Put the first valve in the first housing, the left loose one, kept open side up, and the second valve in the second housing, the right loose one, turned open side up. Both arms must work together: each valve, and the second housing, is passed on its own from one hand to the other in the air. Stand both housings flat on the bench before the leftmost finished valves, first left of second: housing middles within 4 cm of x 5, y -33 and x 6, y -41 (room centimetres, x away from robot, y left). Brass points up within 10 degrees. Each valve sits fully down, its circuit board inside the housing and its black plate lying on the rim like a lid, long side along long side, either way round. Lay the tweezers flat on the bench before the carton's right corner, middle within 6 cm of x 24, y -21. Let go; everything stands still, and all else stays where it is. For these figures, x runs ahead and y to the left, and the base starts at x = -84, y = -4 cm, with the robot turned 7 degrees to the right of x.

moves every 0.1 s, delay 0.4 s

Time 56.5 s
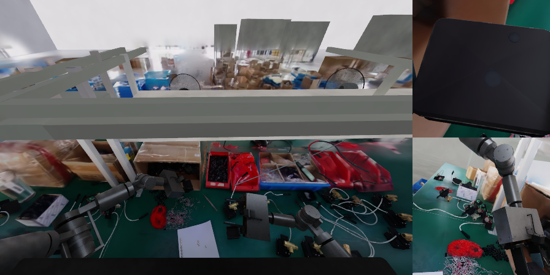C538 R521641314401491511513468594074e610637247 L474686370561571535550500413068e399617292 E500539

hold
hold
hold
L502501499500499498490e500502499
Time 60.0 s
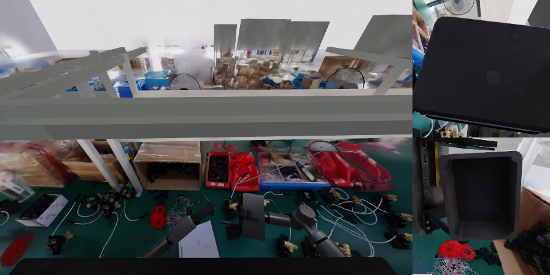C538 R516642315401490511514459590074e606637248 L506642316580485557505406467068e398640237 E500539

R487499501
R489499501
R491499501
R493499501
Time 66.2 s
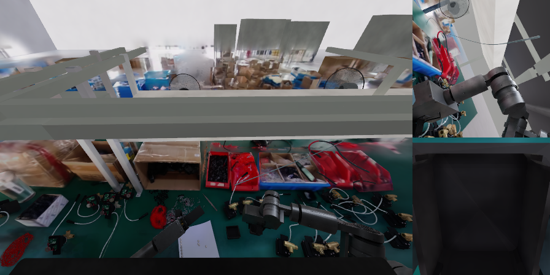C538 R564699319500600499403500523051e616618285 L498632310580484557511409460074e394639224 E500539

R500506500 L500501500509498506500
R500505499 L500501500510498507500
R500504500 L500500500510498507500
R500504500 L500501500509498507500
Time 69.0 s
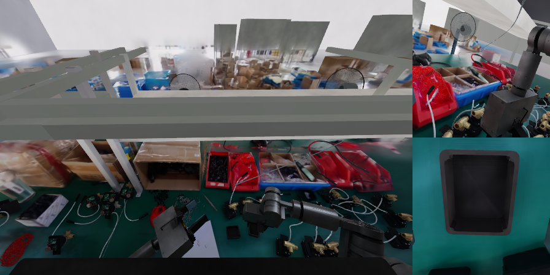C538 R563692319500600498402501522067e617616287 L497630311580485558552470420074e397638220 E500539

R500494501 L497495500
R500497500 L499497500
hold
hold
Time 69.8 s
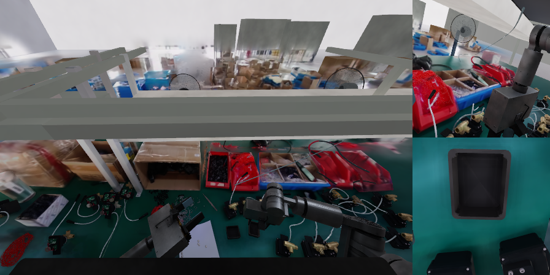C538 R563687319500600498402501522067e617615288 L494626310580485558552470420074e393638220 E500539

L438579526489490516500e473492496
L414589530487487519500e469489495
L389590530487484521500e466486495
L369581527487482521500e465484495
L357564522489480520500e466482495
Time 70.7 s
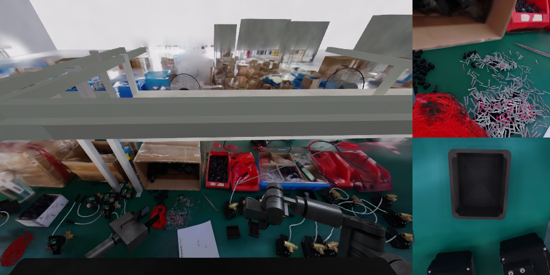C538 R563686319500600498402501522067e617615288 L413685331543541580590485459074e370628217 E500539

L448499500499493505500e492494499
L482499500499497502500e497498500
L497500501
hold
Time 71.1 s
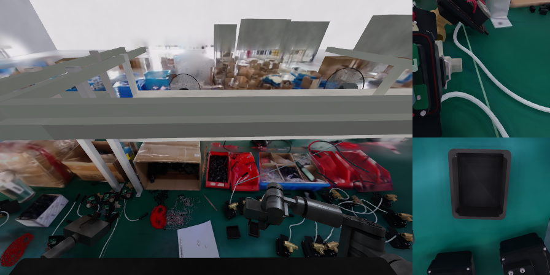C538 R563686319500600498402501522067e617615289 L368690332516551584598499482074e361622216 E500539

hold
hold
R500498500499499501509 L500502502
R500496499499498503509 L500503504
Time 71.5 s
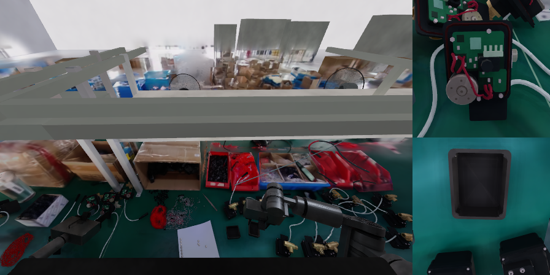C538 R563686319500600498402501522067e617615289 L365690332514553584599500483074e360621216 E500539

R499494499499498504500 L500505507501498501500
R499493499498498504500 L500507509501497501500
R499492499498497505500 L501508510
R499491499498496506500 L501507510500498500500
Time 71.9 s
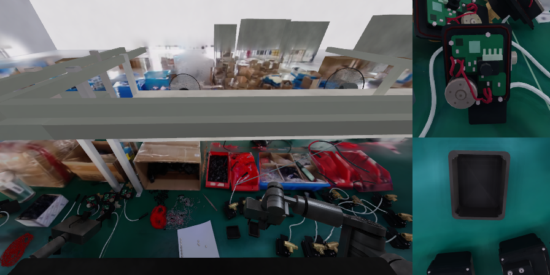C538 R563685319498600497402499521076e618614289 L365691333514552584599500483074e361622217 E500539

R500490499497497505500 L501507510
R500490499497497505500 L502506511
R499491500498497506500 L501506510
R499491499498497505500 L501506509
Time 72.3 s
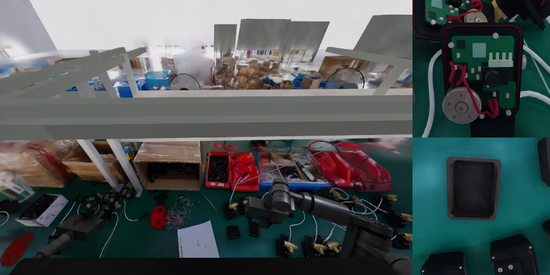C538 R563682318491599493402492516076e622613289 L365694337511552585599501487074e364625220 E500539

R499490499498497505500 L501505508
R499490499498497506500 L501503507
R500491499498497506500 L501503505
R499491499498497505500 L501502504
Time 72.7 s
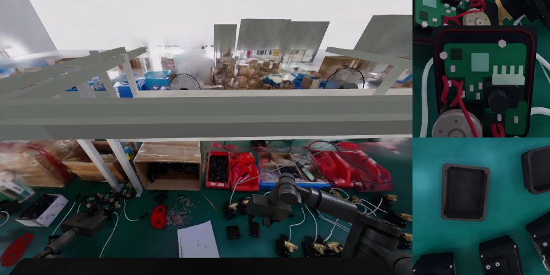C538 R562677317483598488402484512076e625611289 L365696341510552585599501487074e366627224 E500539

R499490499498497505500 L500501502500500500467
R499490499498497506500 L500501500500500500467
R499491499499497506500 L500501500500500500483
R499491499500497506500 L500501500500500500487
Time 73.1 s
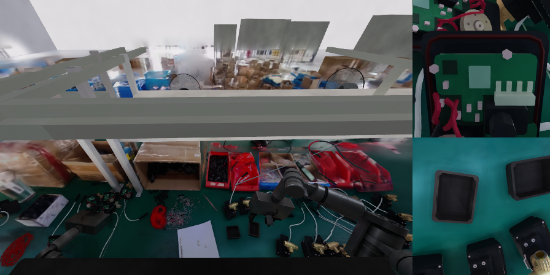C538 R561673316475595484403476508076e628610289 L366697344510552585599501487074e367628227 E500539

R499490499500498506500 L500500500500500500487
R499490499500498506500 L500500500500500500487
R499491499500497506500 L500501499
R500491499500497506500 L499500498
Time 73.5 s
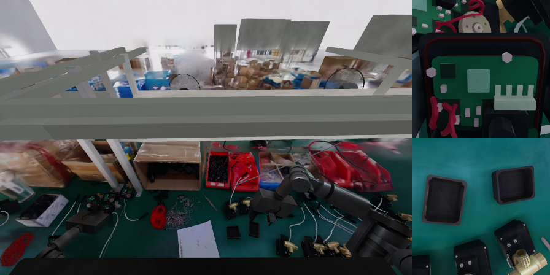C538 R561668316466592480406466504076e631609288 L366697344510552585599501487054e367628227 E500539

R500491499500498506500 L499500495
R499490499500498507500 L499500493
R499490499500497507500 L499500493
R499491499500497506500 L499500493
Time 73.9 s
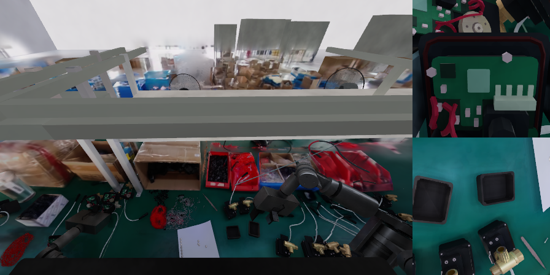C538 R560664315460589479409459500076e633608287 L366697343510552585599501487054e367628227 E500539

R499491499500498506500 L499499491
R499491498500498506500 L499499489
R499491498501497506500 L499498489
R499490499501497506500 L498497490
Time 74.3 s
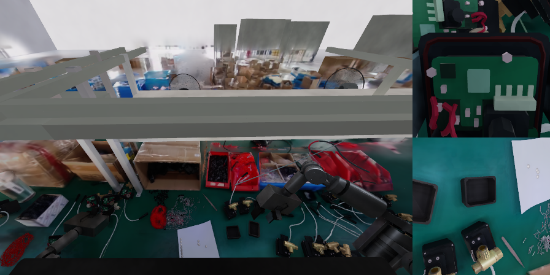C538 R560659315451584476414448496076e636608285 L366697340510552585599501487054e366627224 E500539

R500491499501498506500 L500494492
R499491499502498507500 L501491494
R499490499502498507500 L502489495
R499490499502499506500 L503488496
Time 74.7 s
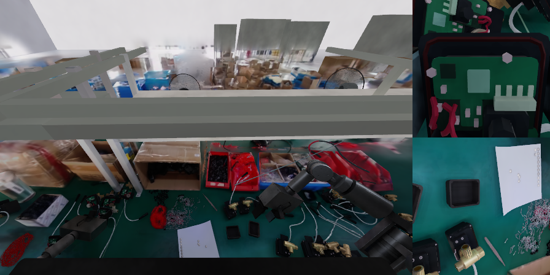C538 R559655314445579475419441493076e638608284 L365697336510552585599501487054e366626220 E500539

R499490499503499506500 L503488497
R499491498502498506500 L502489498
R499492498502498506500 L502488498
R499491499503499507500 L503488497
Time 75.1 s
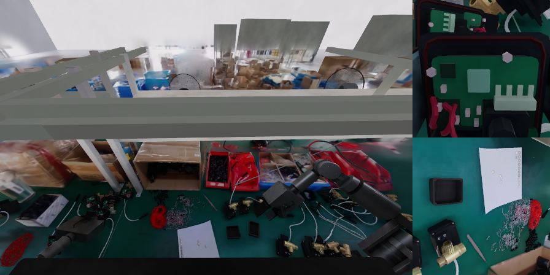C538 R559649313437573476427433488076e640608281 L366691334510552585599501487054e365624216 E500539

R500491499502499507500 L504488497502499498490
R500491499502498506500 L505488499504497496490
R499490499503498506500 L506489499504496495490
R499490498503498506500 L506489499504496495490
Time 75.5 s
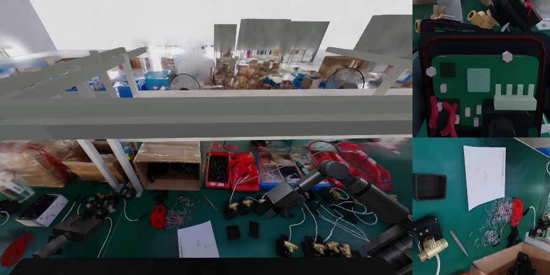C538 R558646313431568477434427484076e642609279 L367687333510552585599501487054e365623213 E500539

R499491498502499506500 L505489499504496495490
R499491499502499507500 L505488499504496495490
R499491499503499506500 L506488499504496495490
R499491499504499506500 L506489499504495495490
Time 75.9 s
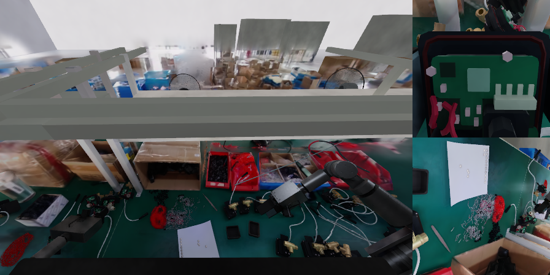C538 R558641312424561477442421479076e644610276 L369681332509546588600494493054e369625209 E500539

R499490498504499506500 L506489499504495495490
R499490498504500506500 L506488499504496495490
R499490499505499506500 L506487499504496495490
R499491499504499506500 L505489500504496495490
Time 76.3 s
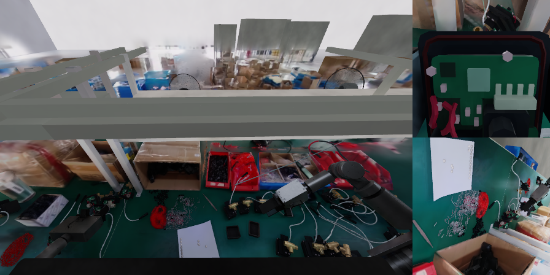C538 R557637312419555478450417475076e645611274 L372676332506540591599488498054e375626206 E500539

R499491499504500506500 L505489500504496495490
R499491498505500506500 L506488499505496495490
R499490498505499506500 L506488499505495495490
R500491499504499505500 L505490499503496495490
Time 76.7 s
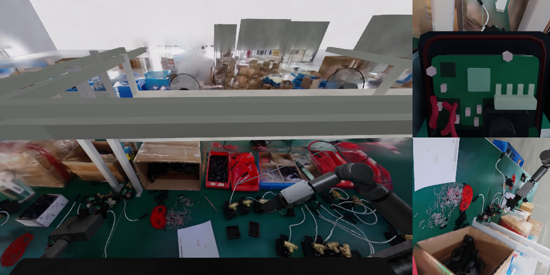C538 R556632311415549481458415469076e646612271 L374671332504534594598481503054e383628203 E500539

R500491499504500506500 L505489499504496495490
R499490499504500506500 L505487499505495495490
R499490499504500506500 L506488499504496495490
R499491499505500506500 L505489499504496495490
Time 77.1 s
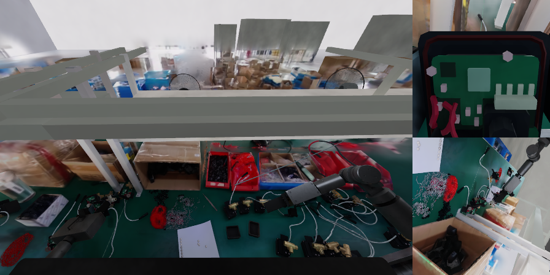C538 R556628310411542483466414462076e646613268 L377666332500528596596473508054e391630202 E500539

R499492498505500505500 L505490499504496495490
R499491498504500505500 L506489499504496495490
R499489499506500506500 L505488499504496495490
R498488499507501507500 L505488499504496495490
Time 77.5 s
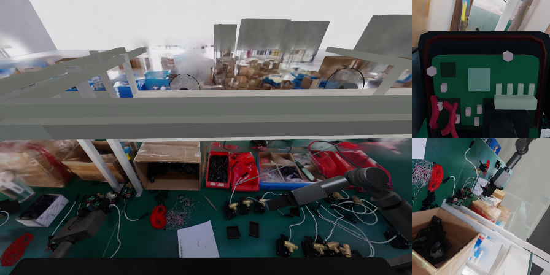C538 R556623310407534486475414456076e646615264 L379660332495521598592464513054e400631201 E500539

R498487498507501507500 L505489499504496495490
R499487498507501507500 L505489499504496495490
R499488498507501507500 L505488499504495496490
R499488498508501506500 L506488499504495496490
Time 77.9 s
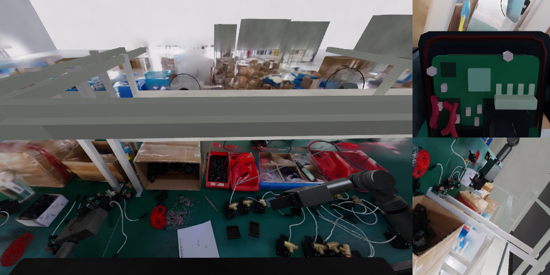C538 R555617309404526490483417448076e646617261 L382654331490515598588456516054e409631201 E500539

R499490499506500505500 L504491499503497496490
R499493499504500504500 L502494499502498497490
R499497499 L501497499
hold
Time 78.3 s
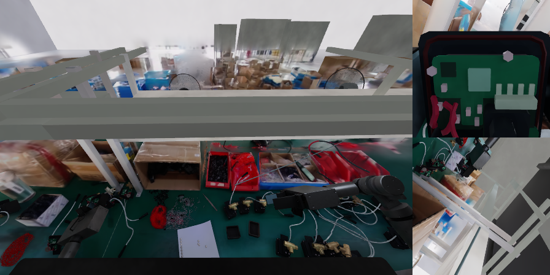C538 R555612309402518493490421439076e645619258 L384650331485511598585450519054e416631201 E500539

hold
hold
L503500503501501499490e500501502
L512498509502503497490e499503505
